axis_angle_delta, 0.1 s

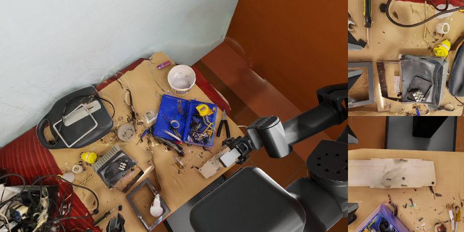R 155 -223 116, -2 17 -99, 100 6 -1, 81. L 198 336 153, 58 -18 -80, 5 -96 26, 29. Camera 204 56 1033, 25 -17 -95, -55 -84 0

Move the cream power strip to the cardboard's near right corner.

right position: 1.3 -6.4 2.0; rotation: 0.64 -0.23 -0.74 3.3; gripper: 8.2
left position: 0.0 0.0 0.0; rotation: -0.02 -0.58 0.81 0.1; gripper: 3.0
